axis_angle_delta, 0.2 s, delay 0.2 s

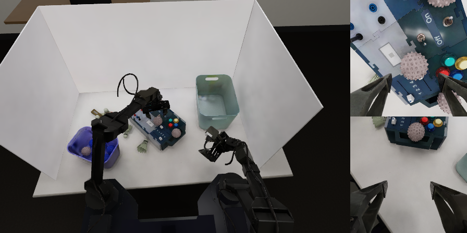R 198 -192 200, 39 51 -77, 79 -61 0, 70. L 419 47 154, -1 0 -100, 16 -99 0, 70. Camera -186 -22 1054, 55 -3 -83, -6 -100 0

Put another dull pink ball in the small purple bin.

right gripper: 7.0
left position: -0.1 0.0 -3.7; rotation: -0.11 0.51 -0.85 0.1; gripper: 7.0
